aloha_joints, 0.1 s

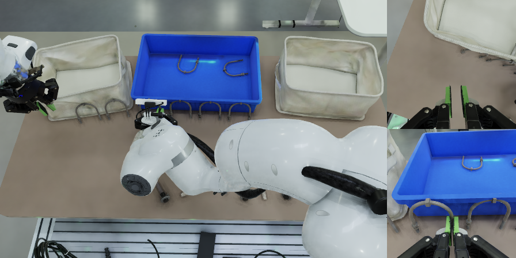R joints 53 31 4 -104 -87 129 126, 513 133 49, 88 -3 -47, -3 -100 0, 5. L joints -20 -31 19 -143 12 124 -38, 438 412 188, 20 1 -98, 48 -87 9, 17. Camera -1 0 853, 49 3 -87, 2 -100 -2
[-0.353, -0.548, 0.329, -2.504, 0.206, 2.165, -0.668, 0.20, 0.933, 0.536, 0.077, -1.809, -1.527, 2.255, 2.193, 0.06]

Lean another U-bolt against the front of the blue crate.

[-0.353, -0.548, 0.329, -2.504, 0.206, 2.165, -0.668, 0.20, 0.929, 0.548, 0.073, -1.797, -1.531, 2.261, 2.193, 0.00]
